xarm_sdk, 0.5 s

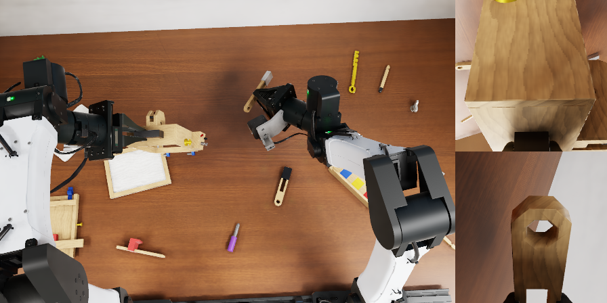R 476 -65 110, 64 67 -38, 23 31 92, 17. L 333 188 226, 19 -67 -72, 96 -1 27, 14. Camera 27 32 896, 37 -2 -93, -5 -100 0
right.set_servo_cartesian([475.9, -64.5, 109.8, 112.5, 2.4, 137.4])
right.set_gripper_position(152)
left.set_servo_cartesian([333.1, 187.7, 226.2, 159.4, 40.0, 75.9])
left.set_gripper_position(128)

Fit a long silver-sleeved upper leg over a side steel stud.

right.set_servo_cartesian([418.9, -14.7, 120.3, 102.8, 2.6, 149.1])
right.set_gripper_position(0)
left.set_servo_cartesian([333.2, 187.6, 226.3, 159.4, 40.0, 75.9])
left.set_gripper_position(0)
